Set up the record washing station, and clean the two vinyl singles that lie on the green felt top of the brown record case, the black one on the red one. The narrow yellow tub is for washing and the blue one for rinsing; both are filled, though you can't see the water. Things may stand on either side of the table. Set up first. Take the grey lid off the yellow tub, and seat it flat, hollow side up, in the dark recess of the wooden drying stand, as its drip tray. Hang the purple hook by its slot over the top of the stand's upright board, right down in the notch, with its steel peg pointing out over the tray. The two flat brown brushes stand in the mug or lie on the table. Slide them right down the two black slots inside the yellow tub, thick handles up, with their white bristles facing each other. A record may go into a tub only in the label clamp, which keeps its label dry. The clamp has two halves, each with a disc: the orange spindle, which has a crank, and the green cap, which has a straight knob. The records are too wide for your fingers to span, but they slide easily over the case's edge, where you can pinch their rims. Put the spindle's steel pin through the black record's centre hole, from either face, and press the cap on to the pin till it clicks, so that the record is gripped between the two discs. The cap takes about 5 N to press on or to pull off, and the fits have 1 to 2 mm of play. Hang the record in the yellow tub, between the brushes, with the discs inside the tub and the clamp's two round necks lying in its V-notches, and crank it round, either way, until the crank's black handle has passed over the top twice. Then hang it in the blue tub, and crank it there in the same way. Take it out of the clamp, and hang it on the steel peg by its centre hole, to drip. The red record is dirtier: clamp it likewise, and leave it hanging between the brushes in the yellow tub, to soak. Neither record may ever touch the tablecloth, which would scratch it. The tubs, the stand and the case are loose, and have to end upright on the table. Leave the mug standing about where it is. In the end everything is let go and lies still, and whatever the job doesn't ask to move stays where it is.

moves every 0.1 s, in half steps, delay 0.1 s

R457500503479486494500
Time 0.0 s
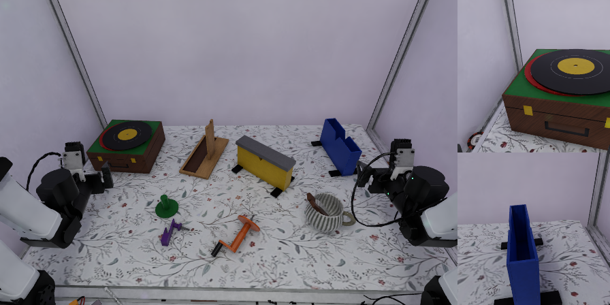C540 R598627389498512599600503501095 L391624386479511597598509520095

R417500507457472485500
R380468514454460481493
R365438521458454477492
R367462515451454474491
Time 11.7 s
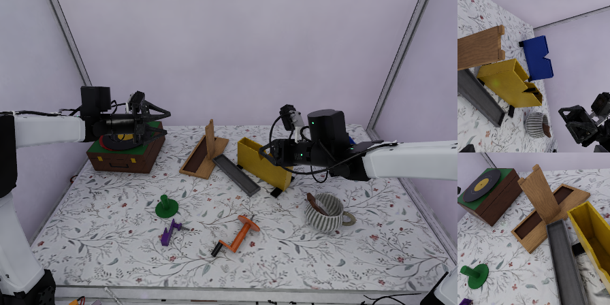C540 R518615384433544559574540554047 L448604408590525537533407482078

R506656487500486428508
R500662496498486431510
R498650498495488435506
R498606502500490450508
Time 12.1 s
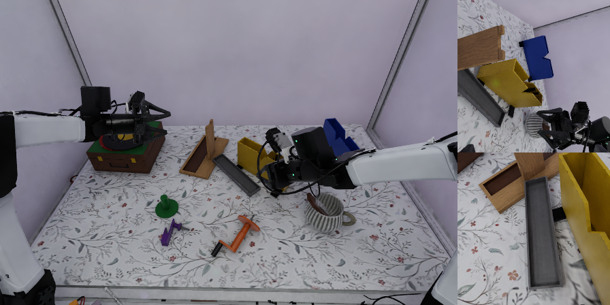C540 R519635382445562555578516560059 L448604408590525537533407482078

R491574505503492460505
R494546503503494472500
R498532500500498480500
R505522494498500486500
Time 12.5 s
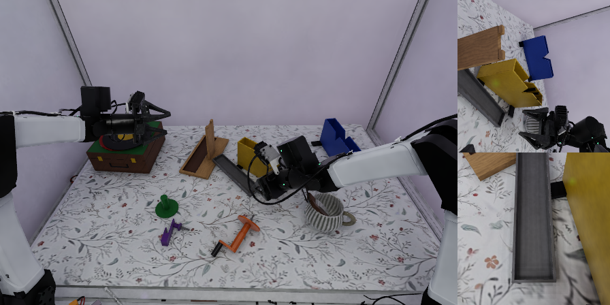C540 R518645383452570553577503564065 L448604408590525537533407482078

R502516496497502490500
R501516494497502492500
R501516494497502492500
R501516494497502494500
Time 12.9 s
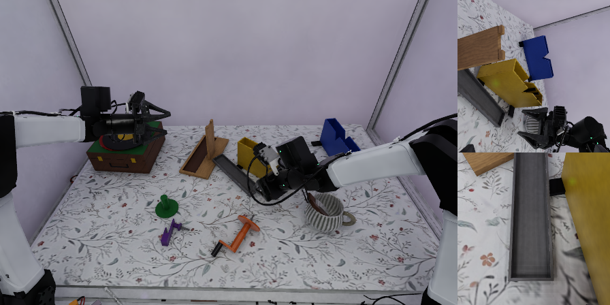C540 R518646383454571554577501564065 L448604408590525537533407482078

R501514494496500496500
R502510498
hold
hold
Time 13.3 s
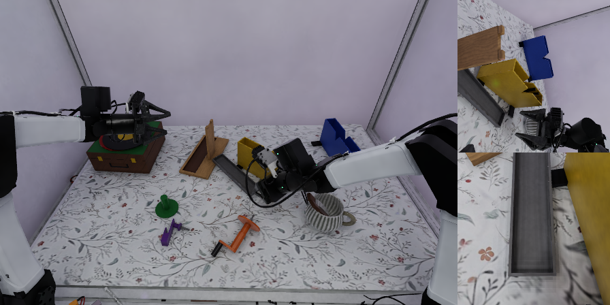C540 R518648382456573553577500564065 L448603408590525537533407482078

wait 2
R488518515502502500500
R479534526
R475540529502504502500
R475536529
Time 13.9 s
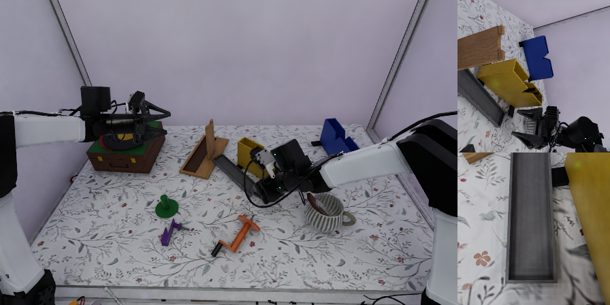C540 R517651384457574552577499564065 L448603408590525537533407482078

R477520528505502507500
R475508529507502507500
R477504526507502507500
R483504522505502507500
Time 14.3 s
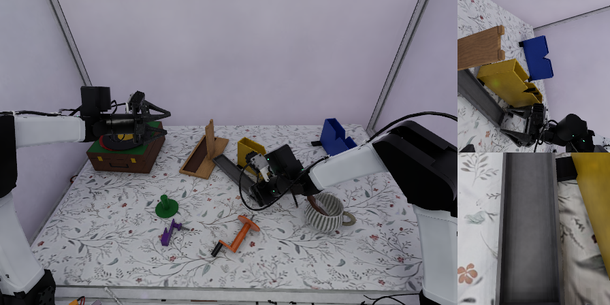C540 R514657387458574552577499564065 L448603408590525537533407482078

R486504519505502507500
R488502519504502504500
R488504521504502504500
R490504521504504504500
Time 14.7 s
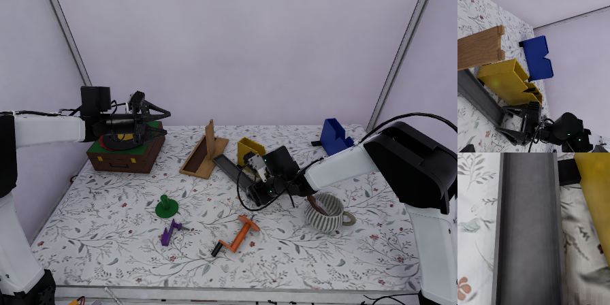C540 R513659389458574553577499564065 L448603408590525537533407482078

R492504517504504504500
R499504512
R501502506
R504504504
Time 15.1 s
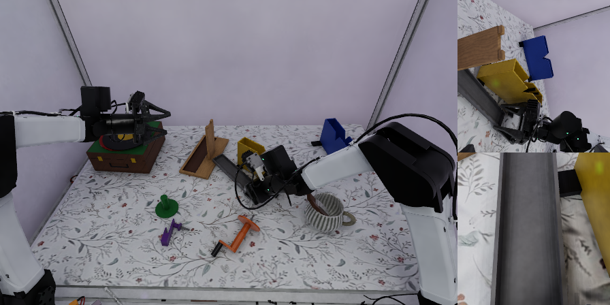C540 R511660391457572554577499563065 L448603408590525537533407482078

R504502504
R504504504
R504504502
R504504502
R504504500
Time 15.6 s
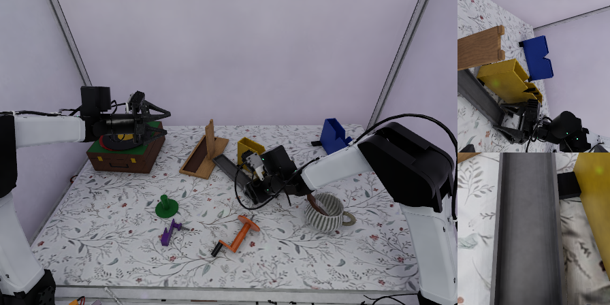C540 R511660391457572555577499563065 L448603408590525537533407482078

R504504500
R504504498
R504504498
R504504498
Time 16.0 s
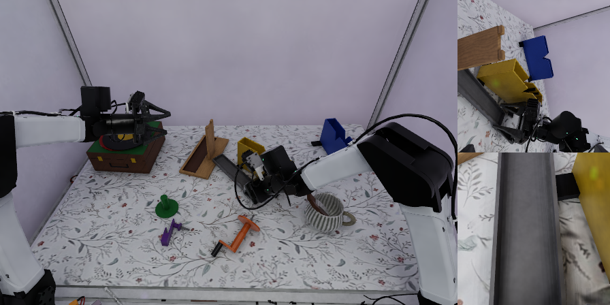C540 R511660391457571555578499563065 L448603408590525537533407482078

R504504498
R502504496498500500490
R502506496498500500490
R502506496498498500460 L498512496500502504500
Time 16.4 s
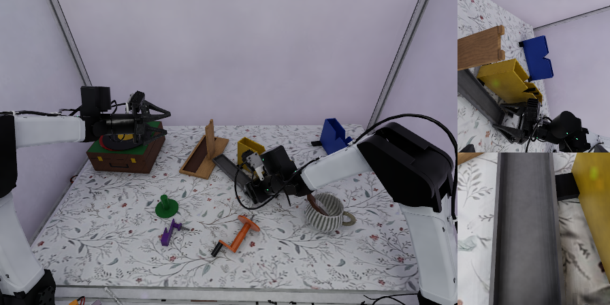C540 R511660391457571555578499562060 L448603408590525537533407482078

R502506496498498500460 L497522492501502510500
R500506496498498500460 L517486496527512527500
R499506494498498500460 L538448500556522543500
R498482496502496500460 L558436503576536555500
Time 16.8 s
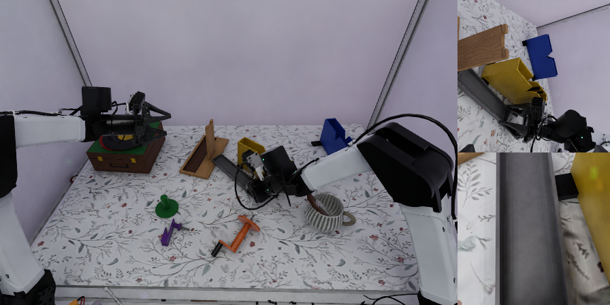C540 R511660391457571555578499562048 L450603408589529536539412474077

R498458500506496503490 L569446498588544560500
R505432493506490499490 L562488487585546564500
R510408485509484495490 L555526480577546567500
R528370469510472487490 L549532473575550567500
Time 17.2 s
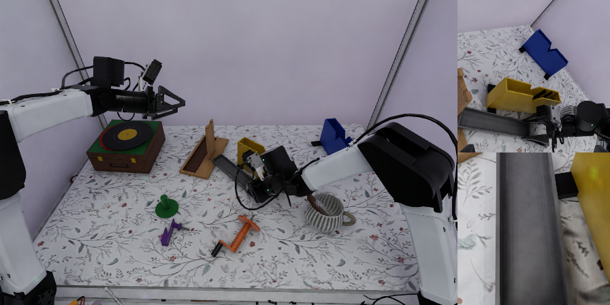C540 R512659391457572555578499563048 L461590409588534533547441435078

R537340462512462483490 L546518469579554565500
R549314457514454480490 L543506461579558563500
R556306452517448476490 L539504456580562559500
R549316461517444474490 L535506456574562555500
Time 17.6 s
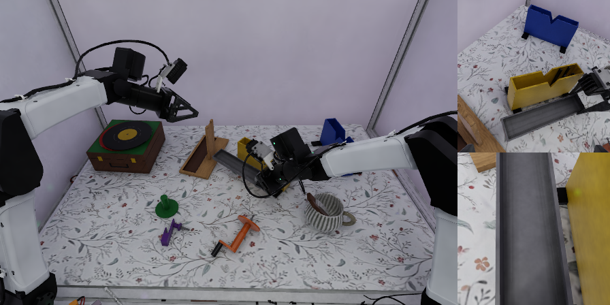C540 R518641385456574551568490573047 L470590406584547527538484409078

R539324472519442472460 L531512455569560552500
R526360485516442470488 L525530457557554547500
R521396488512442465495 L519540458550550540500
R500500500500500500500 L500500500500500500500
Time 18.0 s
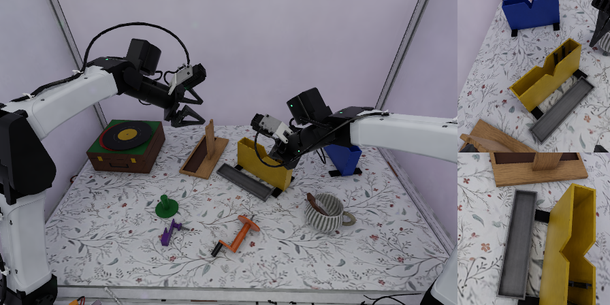C540 R523617385453574548548476584000 L477590401579557522512522403078

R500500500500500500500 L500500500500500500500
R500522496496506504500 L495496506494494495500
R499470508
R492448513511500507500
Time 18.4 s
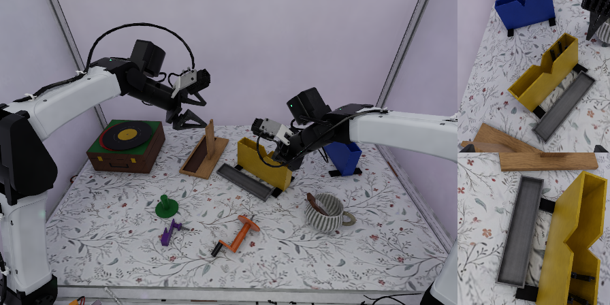C540 R525621384456578544545476586000 L478590400579558522508526404077

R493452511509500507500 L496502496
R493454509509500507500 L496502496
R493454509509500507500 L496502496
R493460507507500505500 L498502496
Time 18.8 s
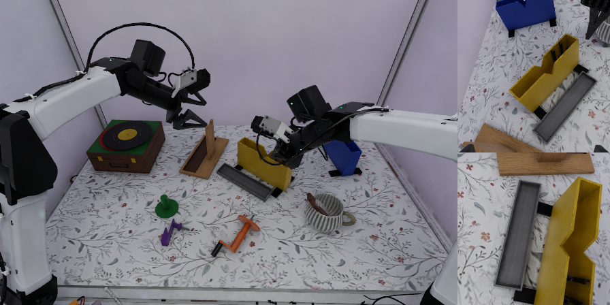C540 R524619385455577545545476586000 L479590400579557522508526404077

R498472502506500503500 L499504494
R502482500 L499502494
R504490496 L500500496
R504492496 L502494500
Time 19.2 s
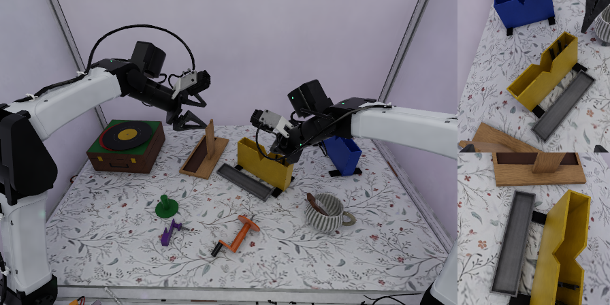C540 R524615386454575547545474585000 L478591400579558522508525404077

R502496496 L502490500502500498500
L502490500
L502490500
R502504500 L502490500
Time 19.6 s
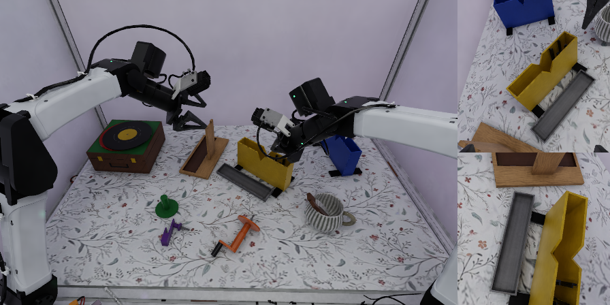C540 R524614386454574548546474585000 L478591400579558522508525404077

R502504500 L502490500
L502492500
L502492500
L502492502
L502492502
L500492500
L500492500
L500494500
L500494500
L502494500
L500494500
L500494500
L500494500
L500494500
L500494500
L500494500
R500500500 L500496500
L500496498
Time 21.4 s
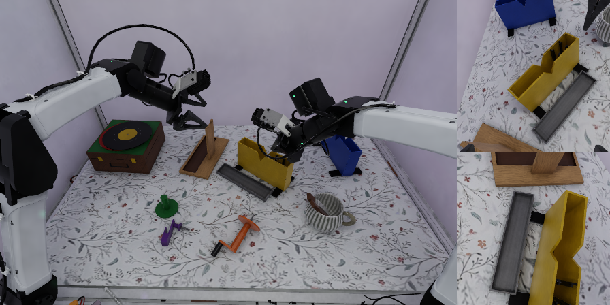C540 R524614386454575548546474585000 L479591400579557522508526404077

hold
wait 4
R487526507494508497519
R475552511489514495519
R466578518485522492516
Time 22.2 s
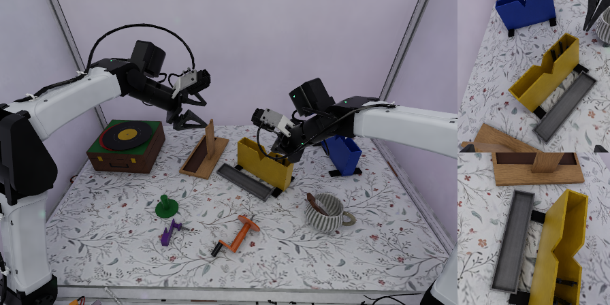C540 R524615386455575548546474585010 L479591400579557522508526404077

R466574516485518492500
R464578514485518492520
R462568518487520494520
R455572523487522494514
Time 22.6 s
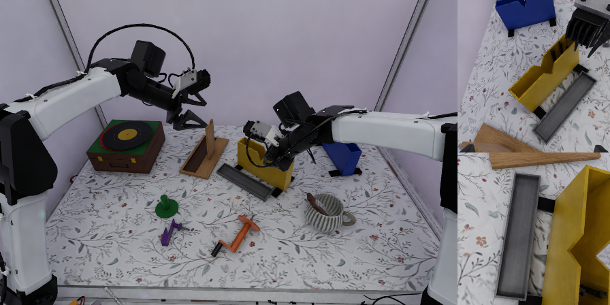C540 R520626388462581544551478583030 L479591400579557522508526404077

R462564514487518494500
R465574510487516492520
R464574512487516492520
R454578519487516492513
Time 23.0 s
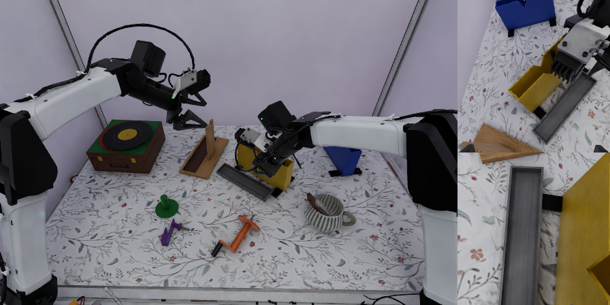C540 R515636390468585542556482581050 L479591400579557522508526404077

R453588521487514492505
R462590516489512493505
R475580511491510493500
R483552506494508495500
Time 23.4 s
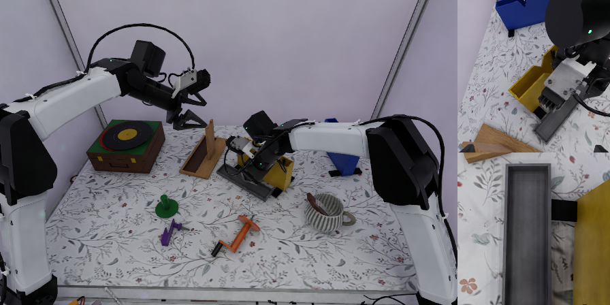C540 R510647394472588539560484578061 L479590400579557522508526404077

R483538510498506498500
R485532512
R484534514
R486538513
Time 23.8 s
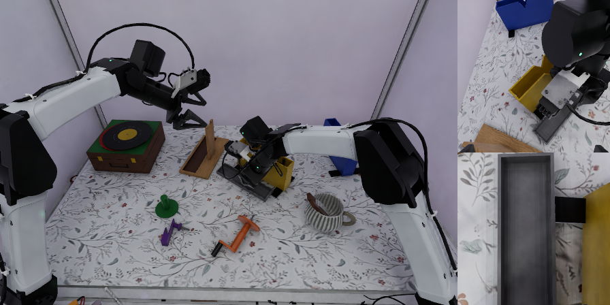C540 R509652396474589538561485578061 L479590400579557522508526404077

R486538513
R486532515
R484526516
R484526516
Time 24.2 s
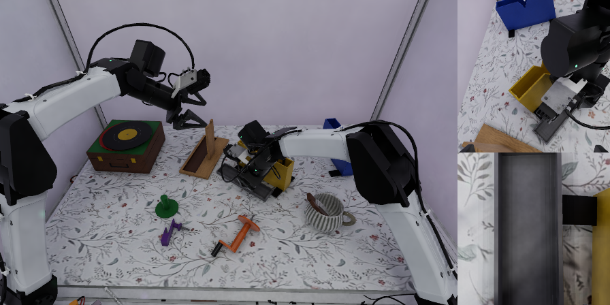C540 R508656396475590537561485578061 L479590400579557522508526404077

R486526515
R488524513
R491520509
R493514509
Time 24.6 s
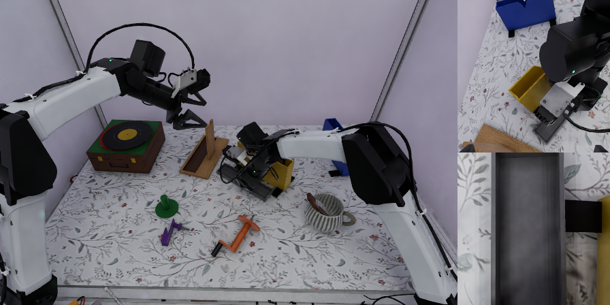C540 R507658397475590537561485578061 L479590400579557522508526404077

R493512509
R493512509
R493512507
R493512507
R496510504
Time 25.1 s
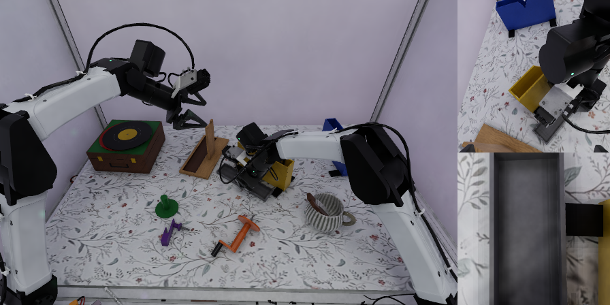C540 R506658398475589537561485577061 L479590400579557522508526404077

R498506502
R500506500
R500506498
R500506498
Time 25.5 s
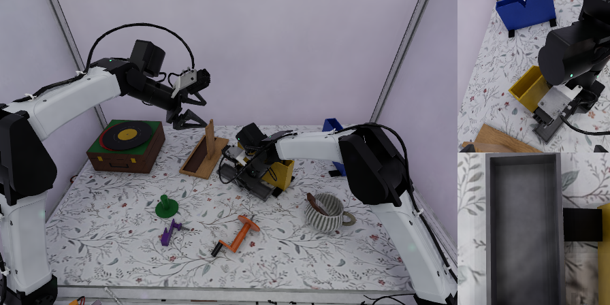C540 R506659399474589538562485577061 L479590400579557522508526404077

R500506498
R502506496
R502506496
R503506494
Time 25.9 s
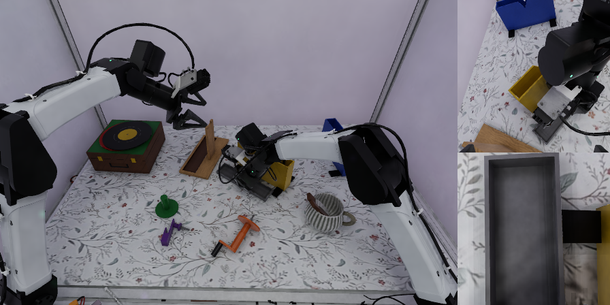C540 R506659399474589539563485576061 L479590400579557522508526404077

R503506494
R502506496
R499506492498500498493
R495508489498498498493
R495508489498500498460
R499506492498500500460
R501506494498500500460
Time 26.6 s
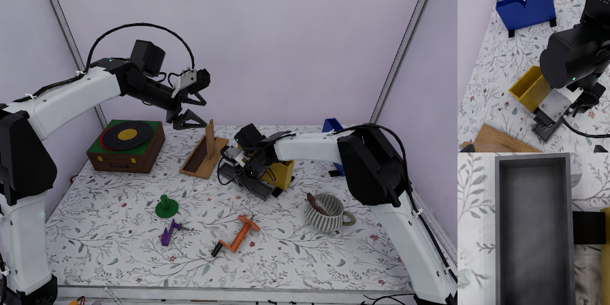C540 R505659398475588539562484577048 L479590400579557522508526404077

R501506492496500500460
R501506492496500500460
R501506492
R501506492
R501506492
R501506494
R500490496500500502490
R498472498502500504490
R491462493501490506490
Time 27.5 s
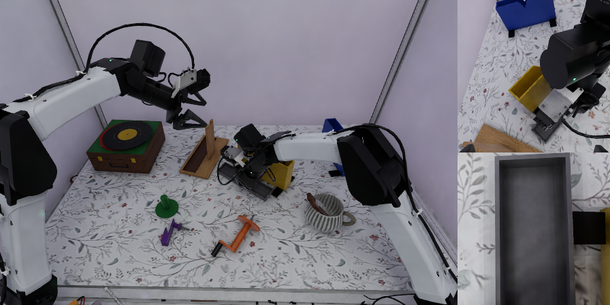C540 R505659398475588539562484576047 L479590400579557522508526404077

R483452486501482508490
R473452475497468508490
R462454461493454507490
R453454450491442509490
R448456444489436509490
R444456445491434511490
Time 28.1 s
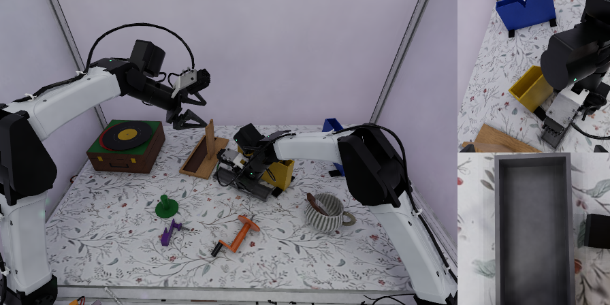C540 R503659394469590531550488586047 L479590400579557522508526404077

R441460451491434511490
R442466457491438511490
R446470458491440511490
R454470463493448511490
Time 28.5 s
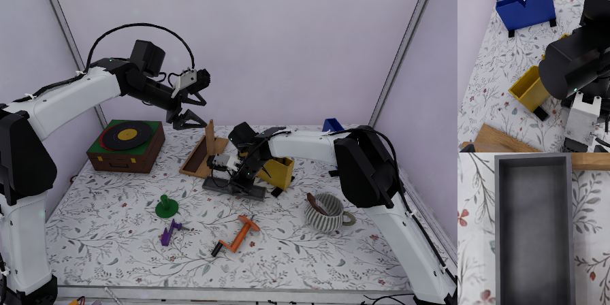C540 R496657388462591516527494596047 L479590400579557522508526404077

R458470465495456511490
R465472474497464512490
R468476480497468512490
R476482485499476512490
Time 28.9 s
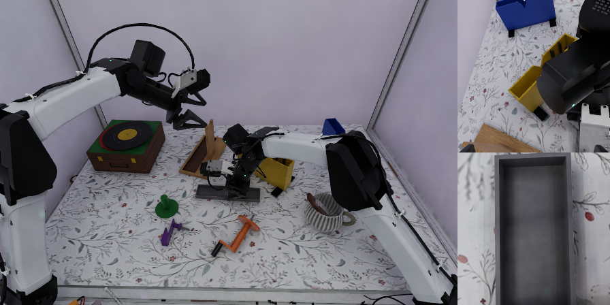C540 R492659384460591506510498599047 L479590400579557522508526404077

R481486490501482512490
R487490490501486510490
R489492493501488508490
R493494495501490506490
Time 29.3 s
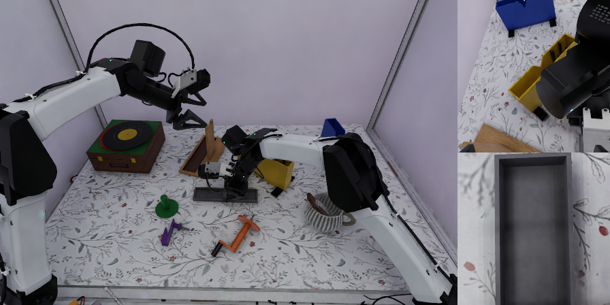C540 R490660383457590503505499600047 L479590400579557522508526404077

R496498498499492506490
R496502500499494506490
R496502498499494506490
R496502498499494506490
R496502498499494506490
R496502498499494506490
R496502498499494506490
R496502498499494506490
R496502498499494506490
R498502498499494506490
R498502498499494506490
R498502498499494506490
R498502498499494506490
R498502498499494506490
R498502498499494506490
R498502498499494506519
R498502498499494506519
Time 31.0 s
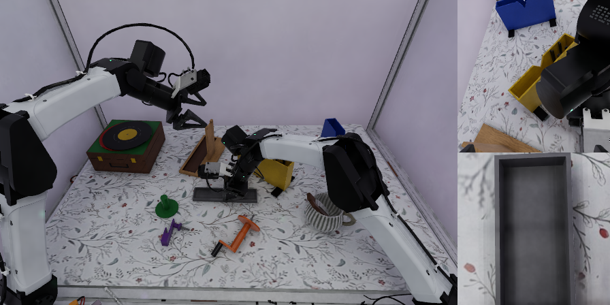C540 R490660383457590503504499600047 L479590400579557522508526404077

R498502498499494506518
R502502500500494502500
R504502498
R504502498
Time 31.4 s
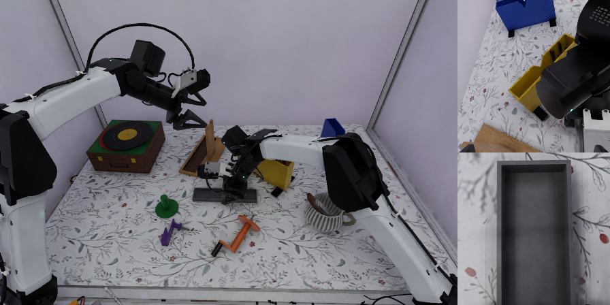C540 R489660383455589503503498600064 L479590400579557522508526404077

R504502498
R506504497
R509504493496498498500
R523476497498500498500
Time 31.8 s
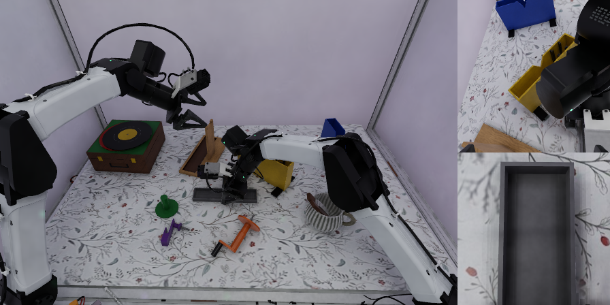C540 R489660383454589502501498600064 L479590400579557522508526404077

R538446502500504496500
R560422503505514493500
R576396505511524489500
R597380495522538484484 L500500502502500500500
